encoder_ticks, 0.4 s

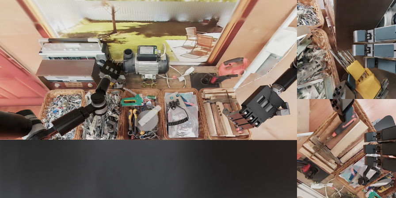R joints 124 -16 -119 -75 -43 -119 63, 289 -480 202, 38 -8 -92, 9 -99 12, 60, tips -113 -58 135, -121 -126 136, -96 -146 136, -73 -166 129. L joints -97 -72 -60 70 -113 36 -62, 567 233 69, -23 43 -87, 88 48 1, 17, tips -110 68 130, -110 112 118, -67 107 120, -45 126 114. Torso joints 109. Base. Head 0 63. Camera 42 0 864, 45 -1 -89, 0 -100 1
3459,1871,692,1190,1555,692,2765,60,-113,-58,135,-121,-126,136,-96,-146,136,-73,-166,129,949,1233,1364,2841,763,2453,1337,17,-110,68,130,-110,112,118,-67,107,120,-45,126,114,109,0,0,2048,2048,2765

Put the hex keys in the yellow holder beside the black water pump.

3459,1871,692,1190,1555,692,2765,60,-113,-59,135,-121,-126,136,-97,-146,136,-73,-165,129,944,1233,1364,2825,777,2447,1317,16,-110,67,130,-110,112,118,-67,107,120,-45,126,114,109,0,0,2048,2048,2765
